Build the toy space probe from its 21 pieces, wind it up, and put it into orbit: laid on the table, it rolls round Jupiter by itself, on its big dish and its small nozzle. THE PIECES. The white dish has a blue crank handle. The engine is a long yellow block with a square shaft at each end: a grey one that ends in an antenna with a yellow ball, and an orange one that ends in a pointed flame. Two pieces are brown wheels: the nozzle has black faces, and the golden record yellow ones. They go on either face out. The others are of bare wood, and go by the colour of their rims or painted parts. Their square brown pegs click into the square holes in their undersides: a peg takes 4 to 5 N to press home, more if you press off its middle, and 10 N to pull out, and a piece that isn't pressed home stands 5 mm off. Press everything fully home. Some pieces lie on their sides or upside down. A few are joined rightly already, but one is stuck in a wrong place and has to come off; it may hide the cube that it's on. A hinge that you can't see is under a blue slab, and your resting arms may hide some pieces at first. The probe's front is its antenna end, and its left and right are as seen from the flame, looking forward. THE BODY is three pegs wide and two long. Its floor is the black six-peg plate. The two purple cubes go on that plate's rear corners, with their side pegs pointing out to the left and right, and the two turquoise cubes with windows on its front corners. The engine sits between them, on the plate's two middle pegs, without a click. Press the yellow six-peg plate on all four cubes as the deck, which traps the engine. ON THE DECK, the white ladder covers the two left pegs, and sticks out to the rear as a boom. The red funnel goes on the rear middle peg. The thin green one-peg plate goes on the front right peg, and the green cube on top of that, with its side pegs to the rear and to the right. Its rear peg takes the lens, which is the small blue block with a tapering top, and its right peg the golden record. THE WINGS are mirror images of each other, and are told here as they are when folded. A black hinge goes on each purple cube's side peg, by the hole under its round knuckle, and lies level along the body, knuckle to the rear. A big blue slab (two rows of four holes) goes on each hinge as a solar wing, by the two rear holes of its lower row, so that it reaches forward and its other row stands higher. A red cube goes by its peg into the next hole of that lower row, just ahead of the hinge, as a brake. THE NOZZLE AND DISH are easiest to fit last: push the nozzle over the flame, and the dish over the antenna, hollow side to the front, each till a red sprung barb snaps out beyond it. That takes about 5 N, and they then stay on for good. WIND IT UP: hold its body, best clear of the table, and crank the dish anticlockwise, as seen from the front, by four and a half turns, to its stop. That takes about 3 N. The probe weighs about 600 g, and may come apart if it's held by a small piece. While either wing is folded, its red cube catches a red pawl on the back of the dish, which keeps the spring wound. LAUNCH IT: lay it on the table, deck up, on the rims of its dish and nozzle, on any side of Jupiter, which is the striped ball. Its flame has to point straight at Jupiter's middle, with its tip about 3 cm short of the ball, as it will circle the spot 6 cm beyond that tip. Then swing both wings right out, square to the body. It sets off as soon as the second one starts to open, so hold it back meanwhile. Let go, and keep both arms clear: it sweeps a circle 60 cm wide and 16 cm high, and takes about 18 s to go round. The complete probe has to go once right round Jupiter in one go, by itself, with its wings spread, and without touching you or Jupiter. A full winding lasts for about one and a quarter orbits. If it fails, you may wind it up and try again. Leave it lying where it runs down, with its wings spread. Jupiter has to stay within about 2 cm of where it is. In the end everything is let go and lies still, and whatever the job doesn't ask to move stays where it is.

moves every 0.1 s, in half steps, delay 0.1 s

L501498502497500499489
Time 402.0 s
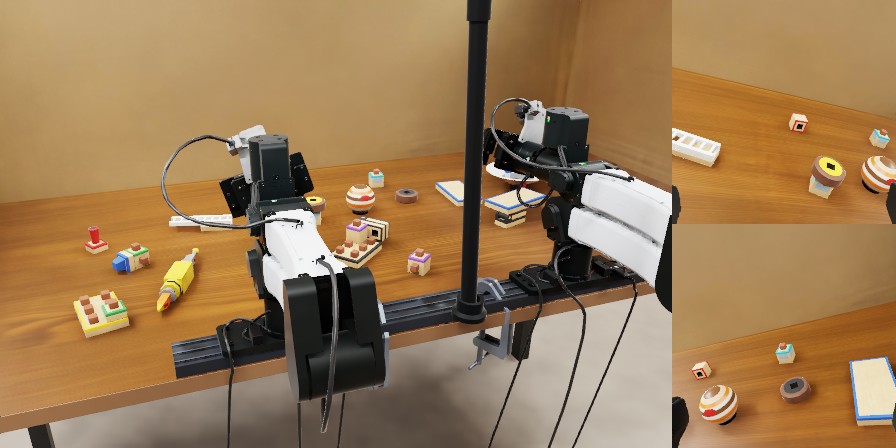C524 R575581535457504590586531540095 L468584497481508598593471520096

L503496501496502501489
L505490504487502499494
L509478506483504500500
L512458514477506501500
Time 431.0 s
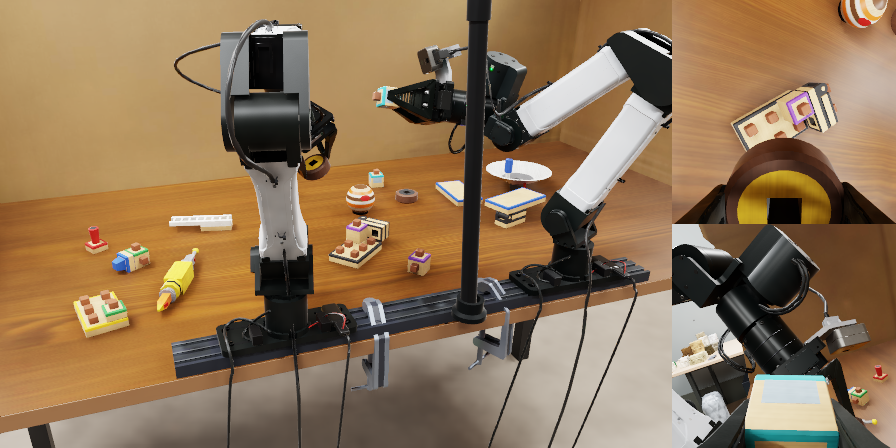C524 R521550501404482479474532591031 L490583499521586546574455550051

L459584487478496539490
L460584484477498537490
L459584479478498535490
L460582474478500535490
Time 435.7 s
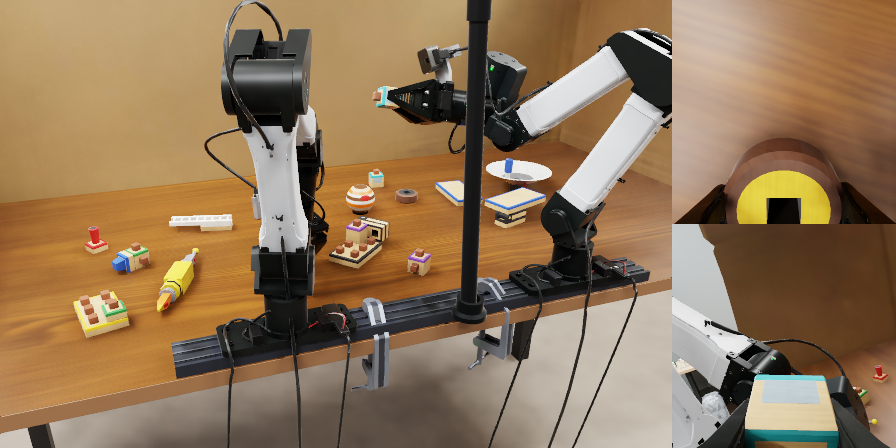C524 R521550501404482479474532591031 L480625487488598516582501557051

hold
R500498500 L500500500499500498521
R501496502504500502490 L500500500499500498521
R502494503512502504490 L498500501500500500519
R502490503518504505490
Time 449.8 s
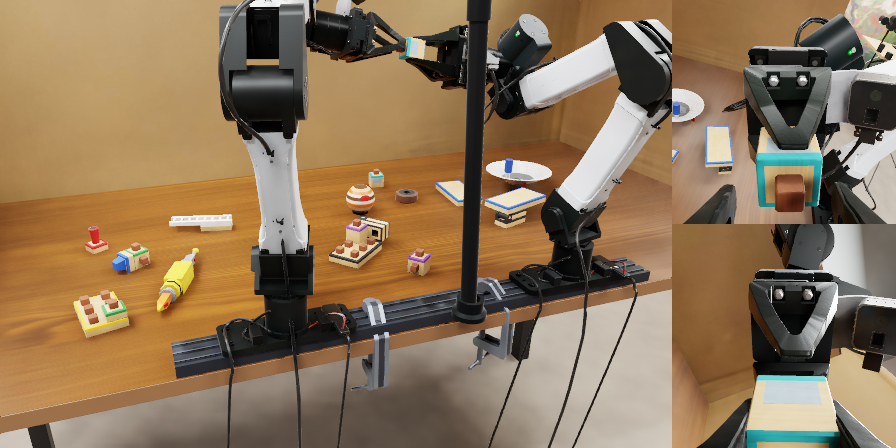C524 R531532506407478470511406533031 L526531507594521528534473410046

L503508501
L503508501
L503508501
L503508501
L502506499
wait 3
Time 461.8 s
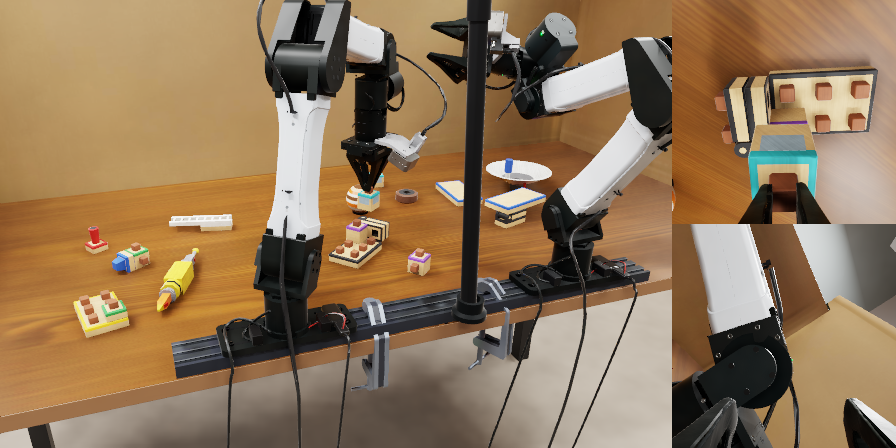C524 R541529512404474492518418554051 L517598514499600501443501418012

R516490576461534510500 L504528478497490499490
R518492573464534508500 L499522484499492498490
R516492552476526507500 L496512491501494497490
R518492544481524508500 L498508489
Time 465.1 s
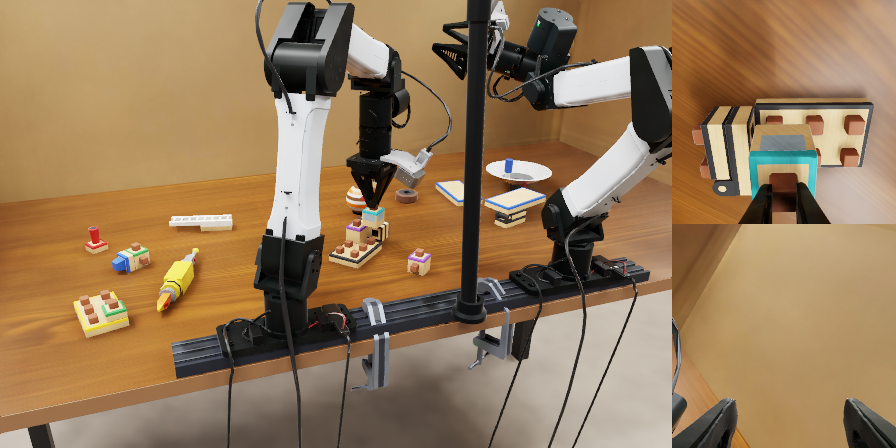C524 R547530534411475537545446571051 L518604511500600501447501415012

L497516499
L497518499
L497520502
L496520505
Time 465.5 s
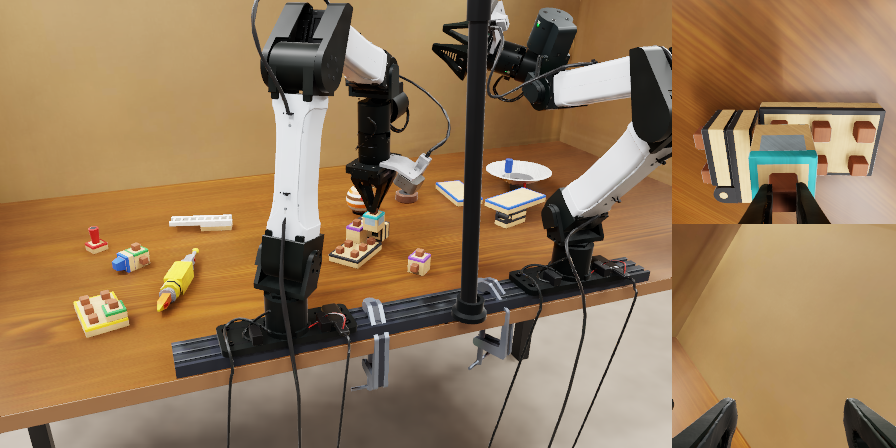C524 R547530534411475537545446571051 L518606511502600504447505415012

L495520503497500502490
L496522505493500504490
L495526506492500506490
L495526506492500506490
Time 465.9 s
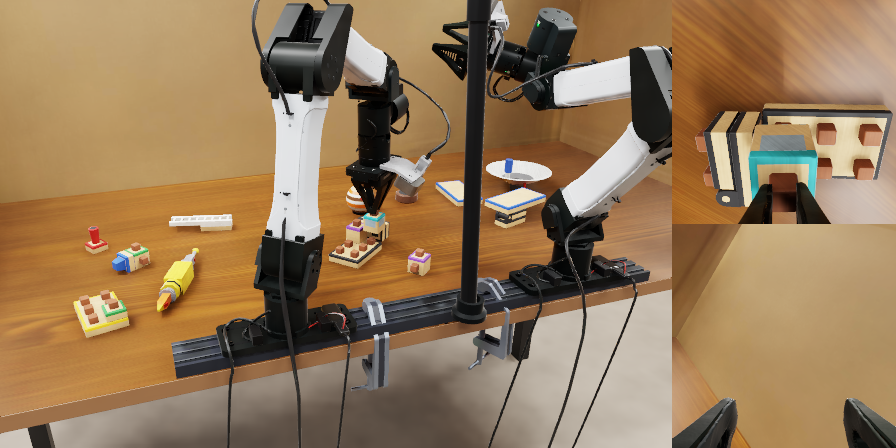C524 R547530534411475537545446571051 L518607511502600505447505415012

L496522508493500504490
L495518511
L495516511
L495514511
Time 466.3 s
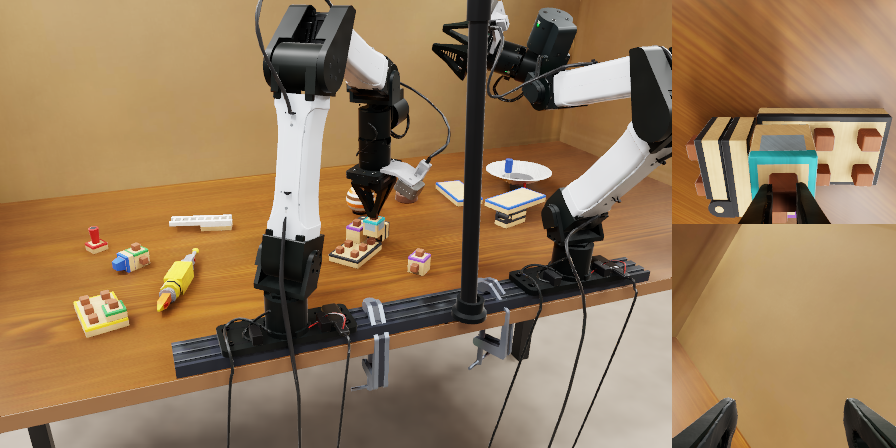C524 R547530534411475537545446571051 L518609511501600503447503415012

L495512511
L497512509
L497512509
L497512509
L497512509
L497512509
L498508511
L498500511
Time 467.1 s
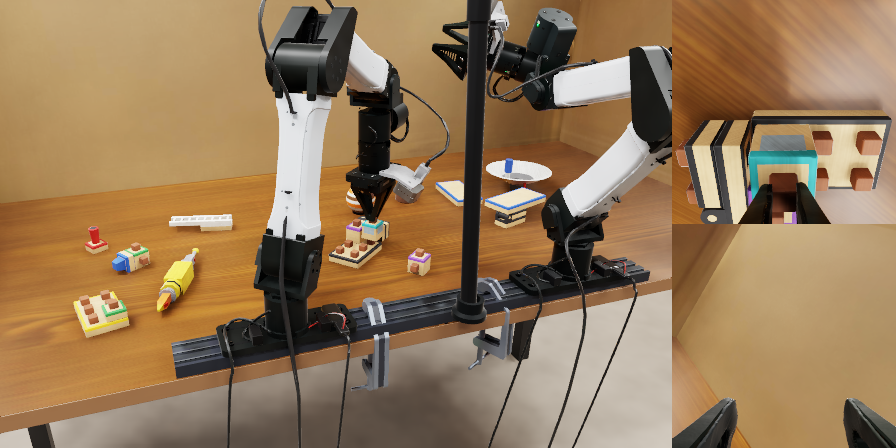C524 R547530534411475537545446571051 L518610511501600501447501415012

L500496510
L500496507
L500496507
L500496507
L500496507
L500496507
L502498506
L501498504
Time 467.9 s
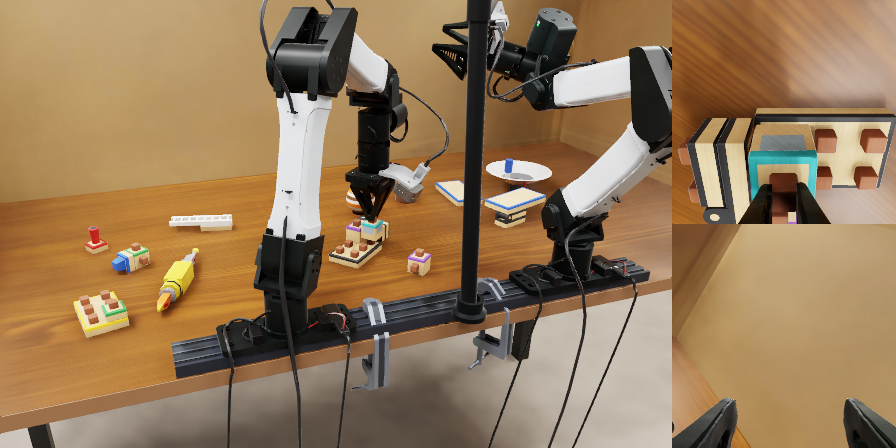C524 R547530534411475537545446571051 L518610512501600501447501415012

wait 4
L498502501
hold
L497502502
L496502505
L496504505
L496504505
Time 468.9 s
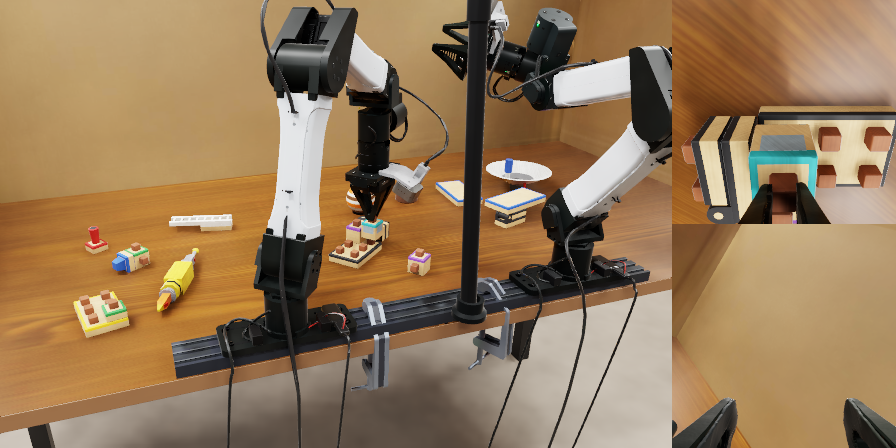C524 R547530534411475537545446571051 L518611512501600501447501415012

L498506504
L499508503499500503490
L498508501
L498508501
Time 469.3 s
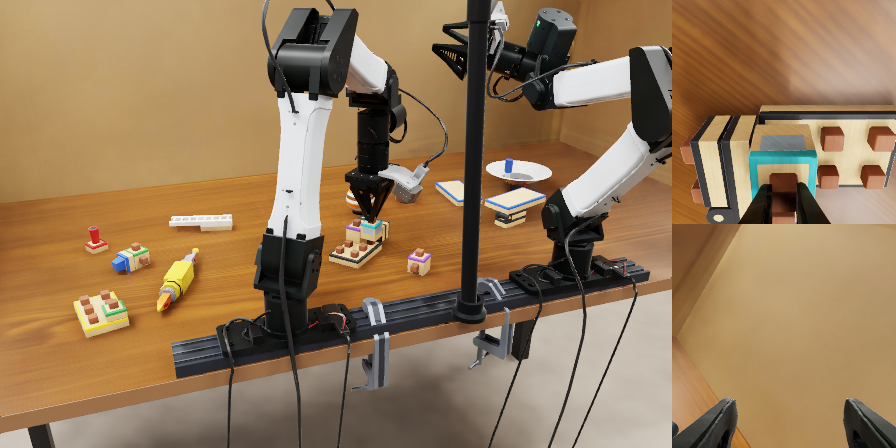C524 R547530534411475537545446571051 L517612513500600501447501415012

L500506500
L500508500498500501490
L499508498
L499510498
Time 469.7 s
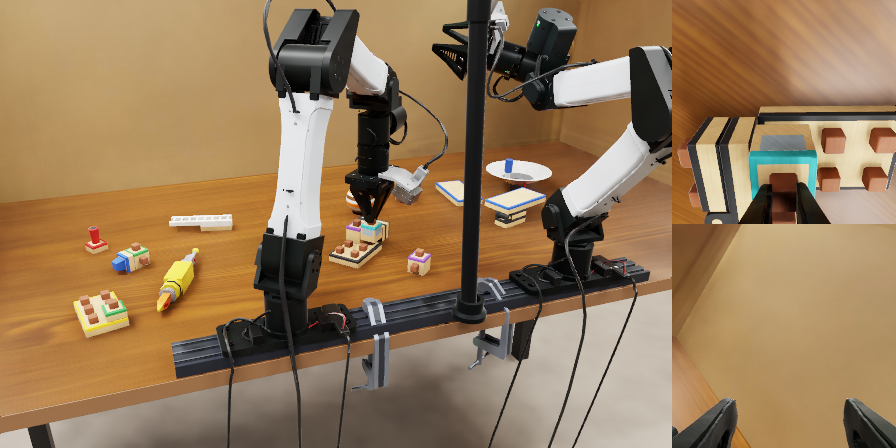C524 R547530534411475537545446571051 L517612513500600500447500415012

L499504498
L499504498
L499504498
L499504498
L499504498
L499504498
L499504498
L498504497
L498504497
L498502497
L498502497
L498502497
L498502497
L499506498499498503490
L500508500
L499514496498498504490
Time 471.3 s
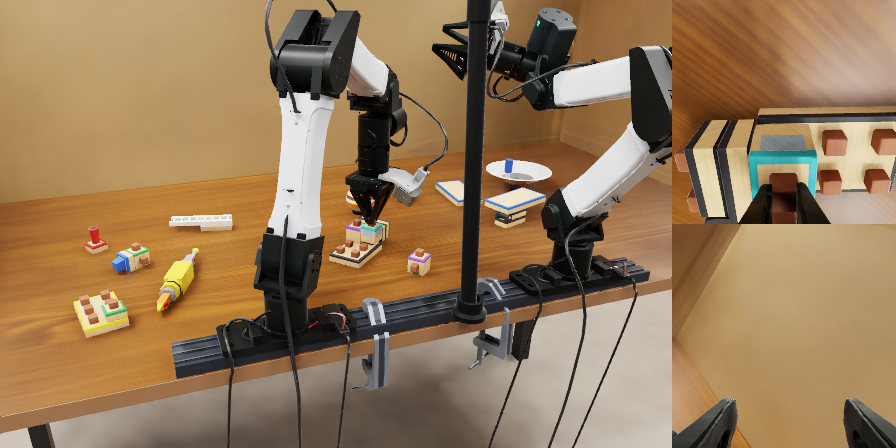C524 R547530534411475537545446571051 L518613513500600500447500415012

L497518492496498505490
L495524486492498506490
L495530482490498507490
L493534478488498508490
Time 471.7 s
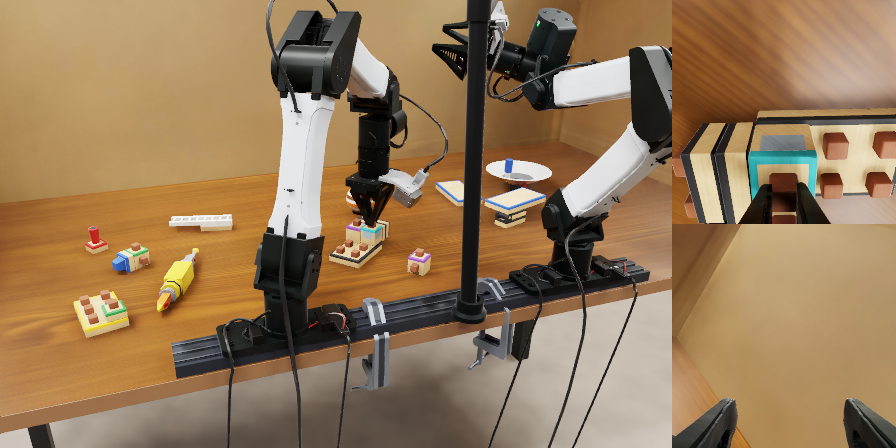C524 R547530534411475537545446571051 L518614513499600500447499415012

L490534475487498506490
L491532477487498506490
L491532477488498508490
L491532477488498508490
L491532477488498508490
L495522482492498506490
L497512488495498503490
L498502494499498503490
L502494499503498501490
L502494499
L502494499
L502494499
L502494499
L502494499
L502494499
L500494500
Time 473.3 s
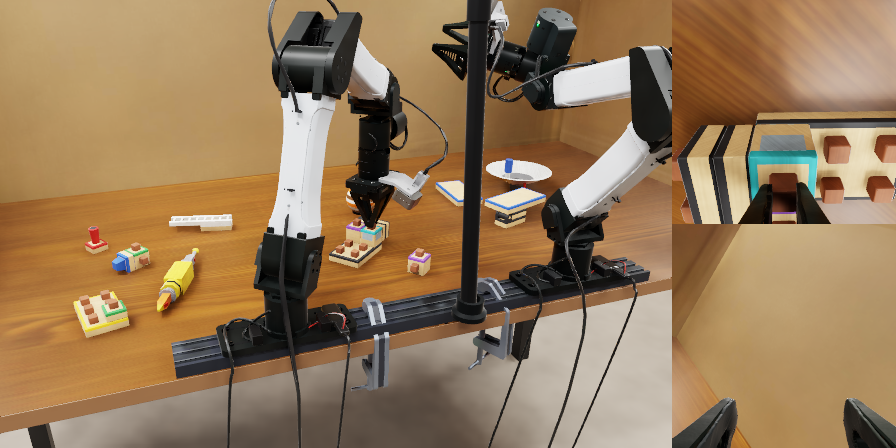C524 R547530534411475537545446571051 L517615513499600499447499415012

L500494500
L500494500
L500494500
L500494500
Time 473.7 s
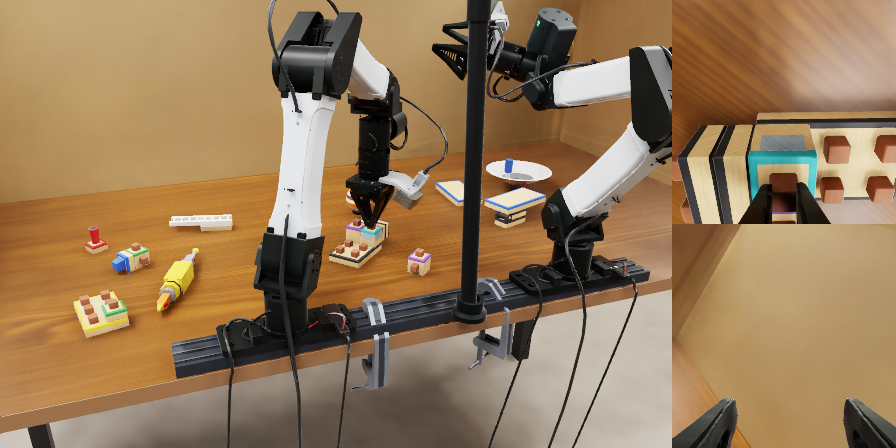C524 R547530534411475537545446571051 L517615513499600499448499414012

L500494500
L500494500
L500496500502500499521
L500496500502500499521
L502496499502500499517
hold
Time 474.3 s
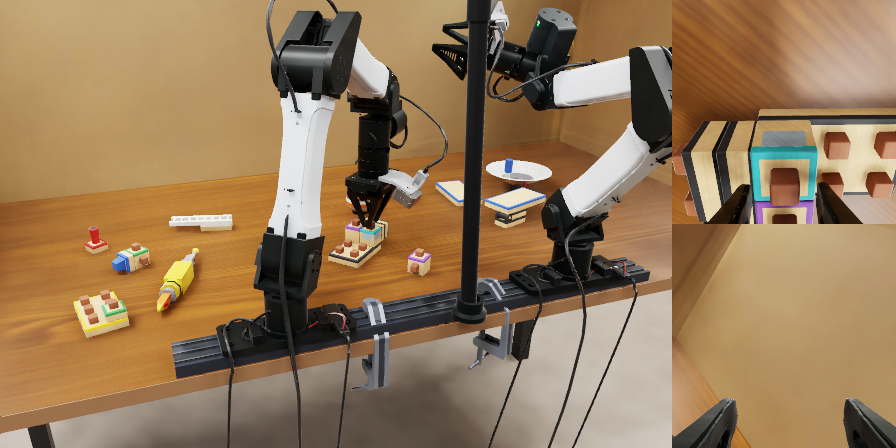C524 R547530534411475537545446571051 L517614514498600500448499414031

L501504497
L502504496
L502504496
L501504494
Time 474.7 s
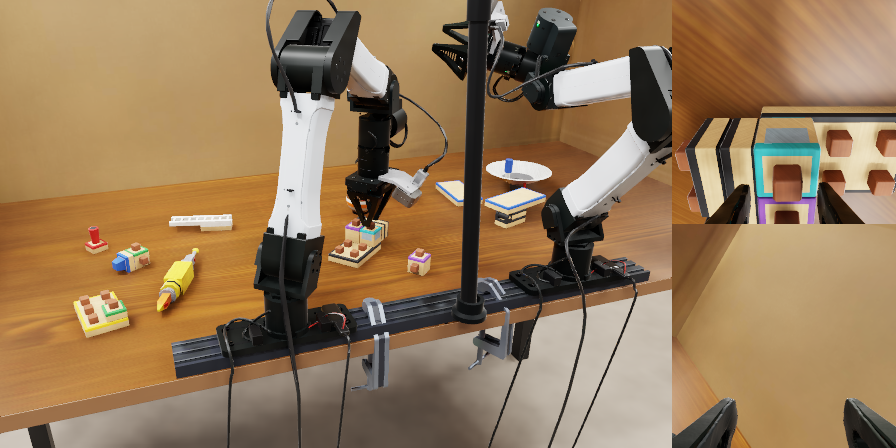C524 R547530534411475537545446571051 L517614514498600501449500414033

L501504494
L501504494
L501504494
L501504494
L501504494
L501504494
L502504496
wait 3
R502502503497502499500 L503498498
R504502507 L503494498
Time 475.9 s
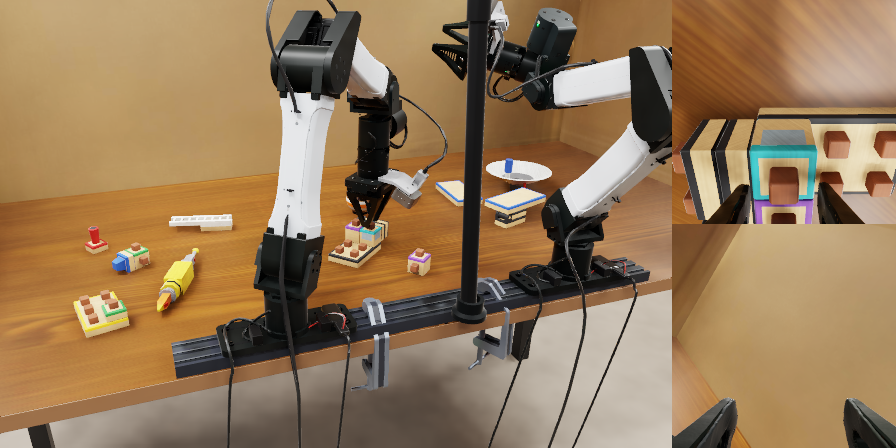C524 R547530534411475537545447572051 L517614514498600501449500414033

R514504517493510500500 L502482499
R522504526490516500500 L503472501
R537508540485524503500 L506456501
R548502545485532503500 L511444509503498498500
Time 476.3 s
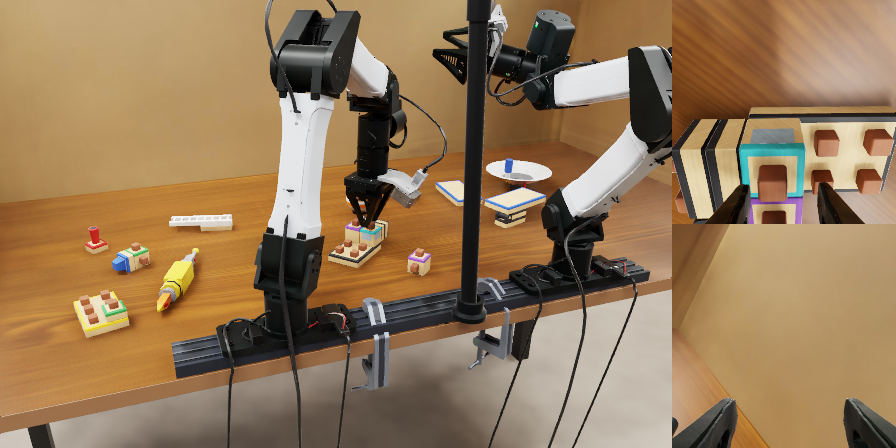C524 R548533536411479541546450574051 L516613513497600500449498414033

R558508550481536504500 L517442510503490498500
R565510553481540504500 L521450510502482496500
R568510550481542504500 L526466502501472497532
R570512547479542505500 L528476498499464498532
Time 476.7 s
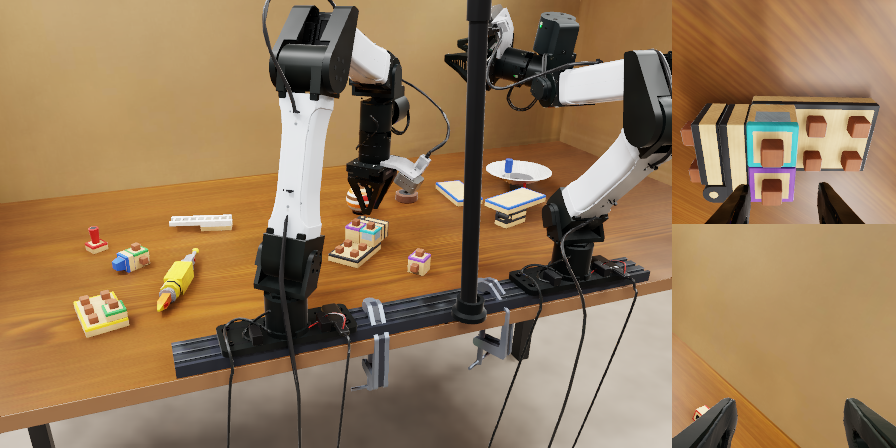C524 R557538545421487560559461570051 L517606512497600498453497412041

R571512541482542505500 L532486493497458499516
R572510535483540504500 L534492494497452499500
R562508528486534505500 L535500491496448501500
R553504522489530502500 L534504489492444503500
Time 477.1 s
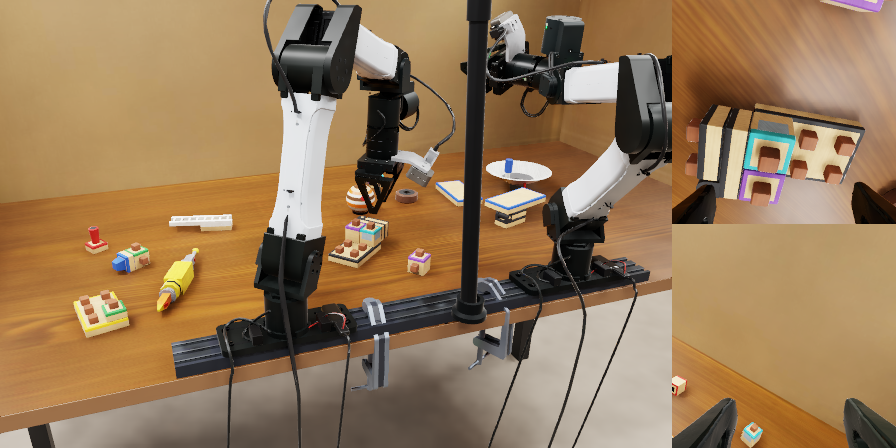C524 R566543551433496574571470563051 L520604510496600498468497405064

R538498513494522502500 L534508489491444504500
R530492509498516501500 L534512489491444504500
R519486504501512502500 L534512486492444506500
R514486503504508502500 L533512485493444507500
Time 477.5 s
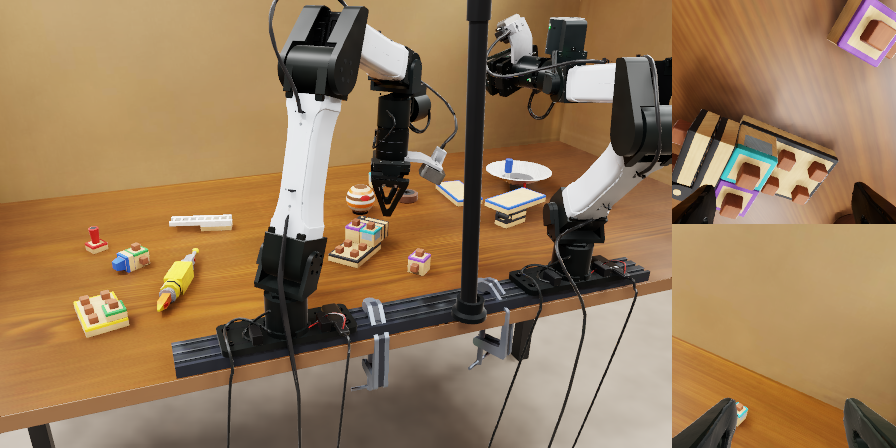C524 R572546553442501581578474557051 L524604508496600494493494400064

R510486500504506502500 L534512486493444507500
R507488500 L533512488491444508500
R506488498 L531512486492444510500
R506488498 L531512486492444510500
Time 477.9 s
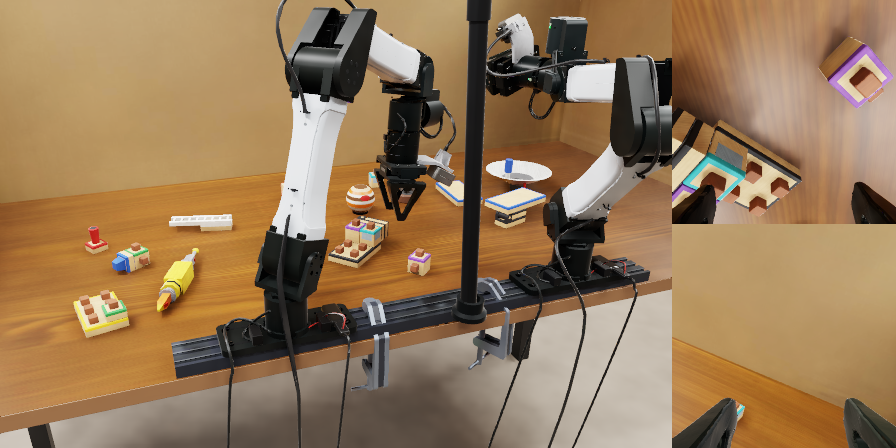C524 R573546554444502583580474555051 L528605504493599490523492403064

R506486498 L530510484495444511500
R506488498 L531512486495444511500
R506488498 L530512484495444513500
R506488498 L530512484495444513500
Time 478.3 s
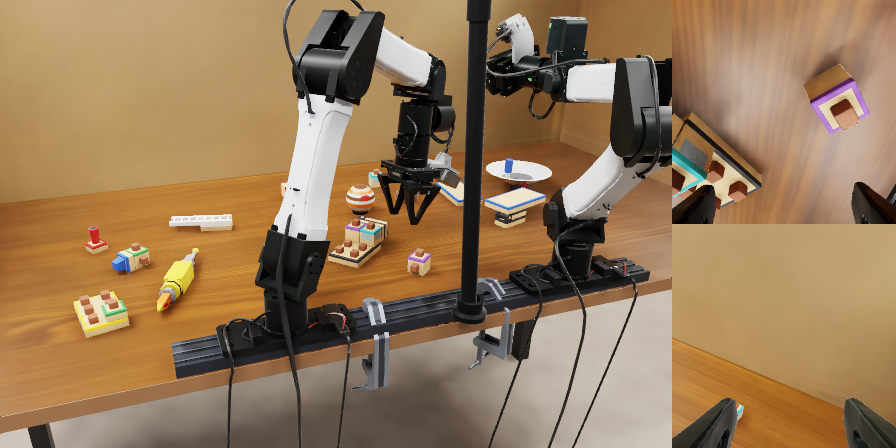C524 R573546554444502583580474555051 L531606500491599486548492412064

R506488498 L529512483496444515500
R506488498 L529510485497448514500
R504488499 L523510491497460509500
R504490499 L520510494497466509500
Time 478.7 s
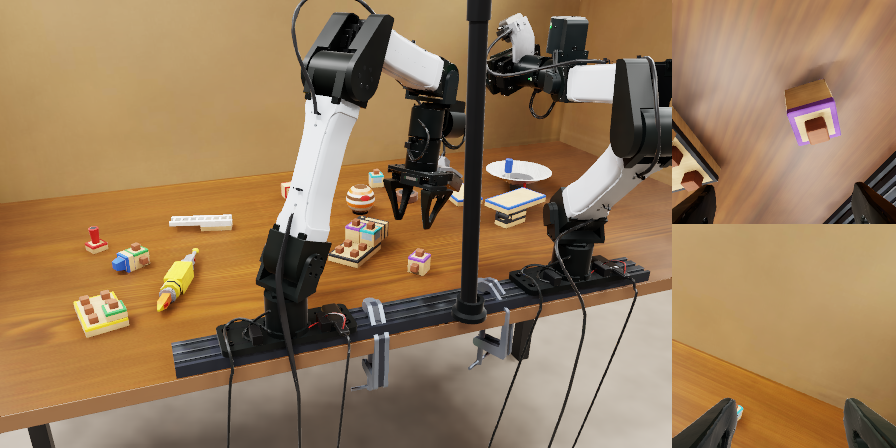C524 R573545554444501583580474554051 L535607497489598483568495427064

R503492501 L517510493495468511500
R502494499 L520510491496468512500
R502494499 L520510491498470511500
R500494500 L519510492498472511500
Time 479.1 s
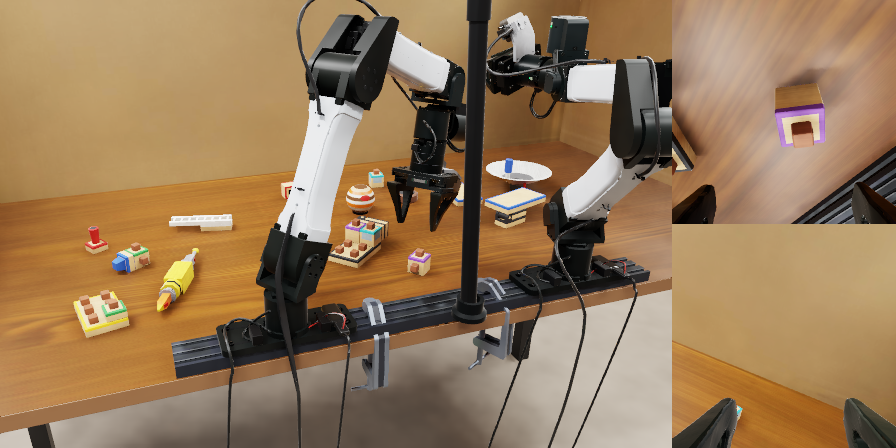C524 R574545554444501583580474554051 L536608495488597481579498439064

R500494500 L514508495498478508500
R501496502 L513510498497482507500
R500496500 L510508500496490505500
R500496500 L508508502496494505500
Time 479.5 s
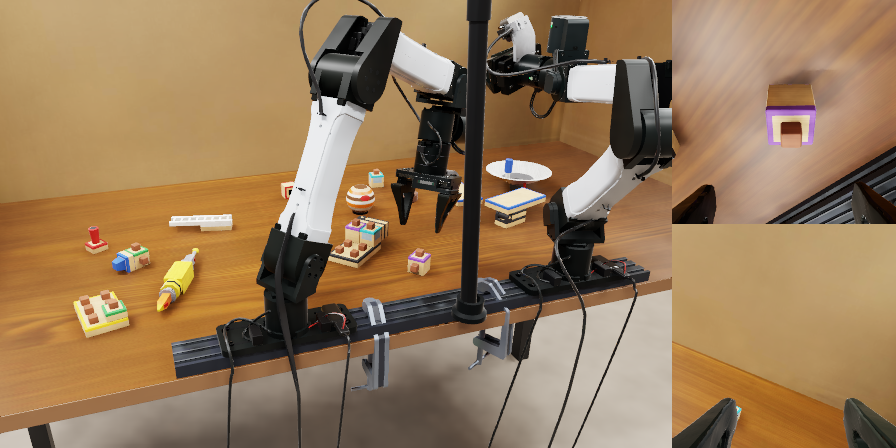C524 R574545554445501583580474554051 L537608493487597480585500447064

R500496500 L508508502
R500496500 L509508503
R500496500 L509508503
R500496500 L508508504
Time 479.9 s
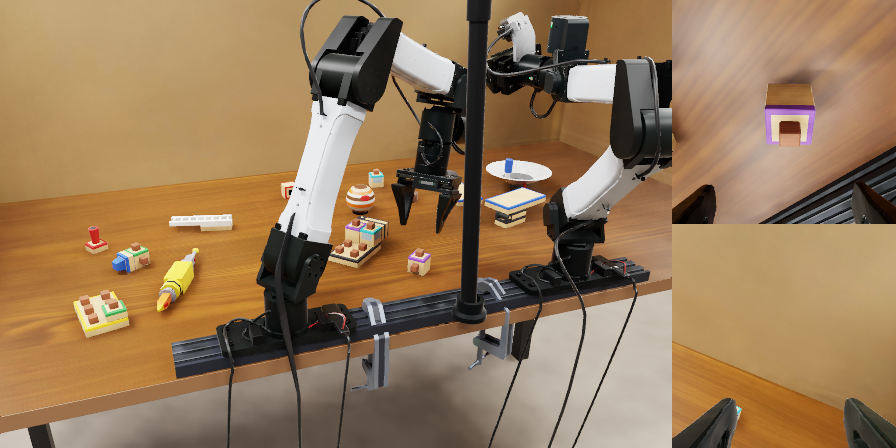C524 R574545554445501583580474554051 L537608493487597479586501449064

L507508503
L507508503
L507508503
L507508503
L507508503
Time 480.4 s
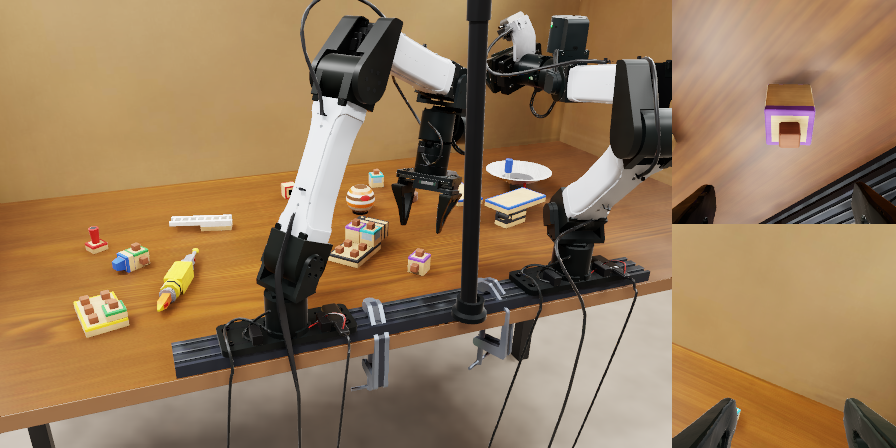C524 R574545554445500583581474553051 L538608493487597479586501449064

L507506503
L506502501
hold
hold
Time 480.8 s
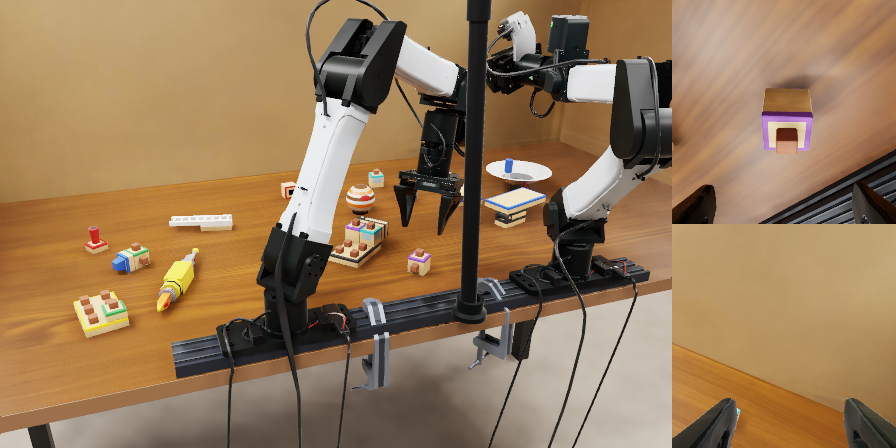C524 R574544554445500583581474553051 L538609494486597478586501449064

hold
L500502500
L500506500
L499514498
L498520497
L496532493499502498500
L491544487
L488550482
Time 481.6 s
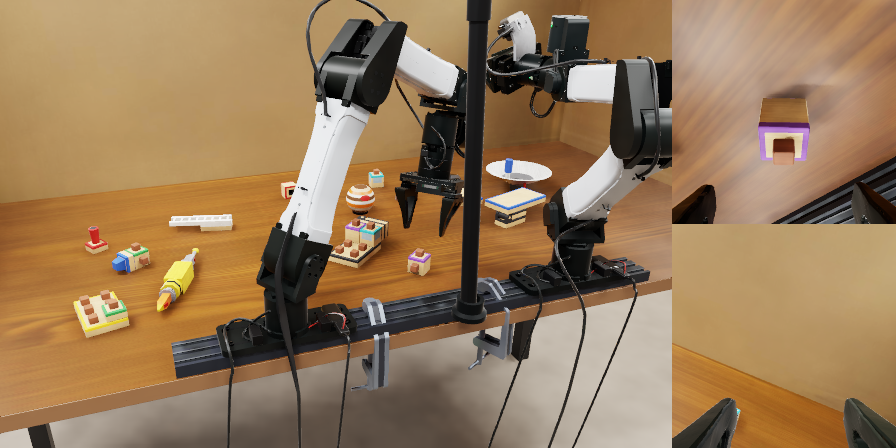C524 R574544554445500583581474553051 L539611494487597479586501449064

L488546482
L487536485
L487534485495502503500
L488534486
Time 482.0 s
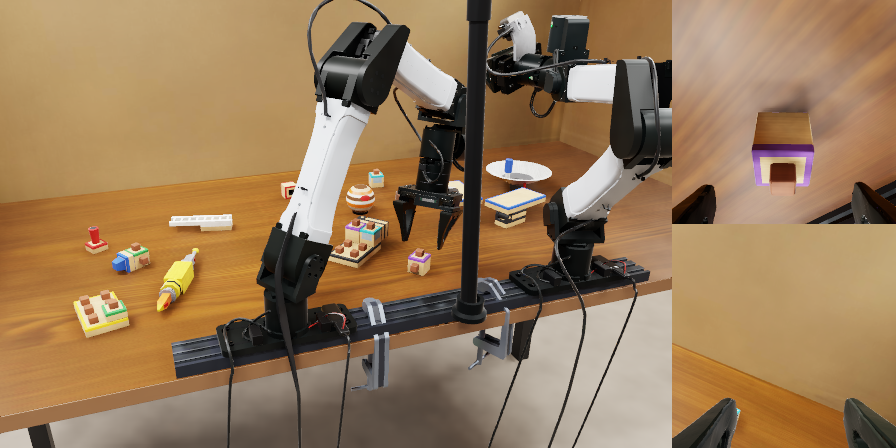C524 R574544554445500583581474553051 L539616493487597479586500449064

L487534485495502503500
L487530485495502503500
L488528486
L490528485
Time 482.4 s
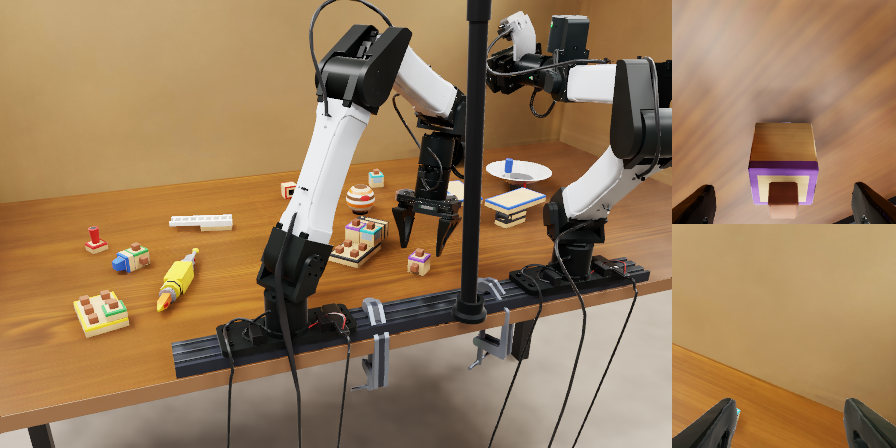C524 R574544554445500583581474553051 L538619492487597479586500449064

L490528485
L488524486
L488522486
L489518488
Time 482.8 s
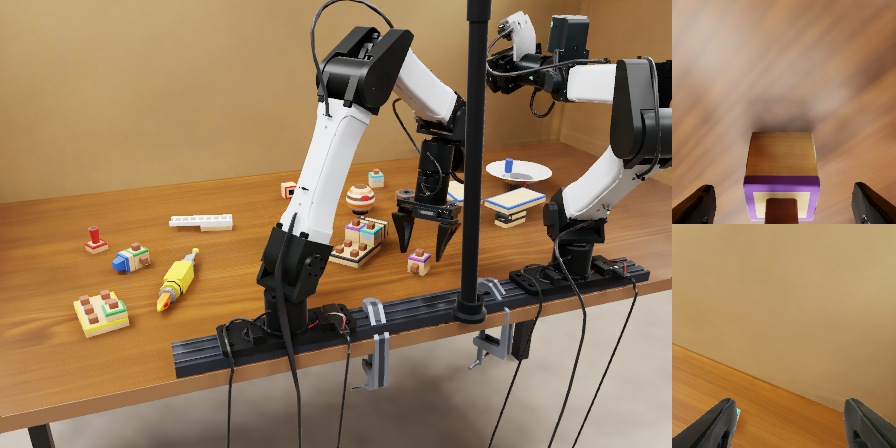C524 R574544554445500583581474553051 L538621492487597479586500449064

L489516488
L490514490
L490514490
L490514490
L490514490
L490514490
L490514490
L490514490
L492510491
